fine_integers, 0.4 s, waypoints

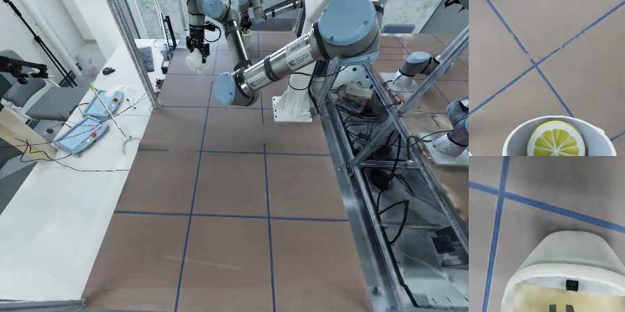R 336 -877 131, -9 -32 -94, 95 25 -17, 12. L 604 70 411, 9 12 -99, -81 59 0, 81. Camera 378 1118 1024, 2 -56 -83, -100 -3 0
33586,-87675,13104,17977,23824,-4687,1209,60407,7028,41143,-13634,26790,1082,8115

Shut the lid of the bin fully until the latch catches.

33670,-86931,16545,17954,23731,-4458,1186,60411,7034,41161,-13657,26782,1090,6675
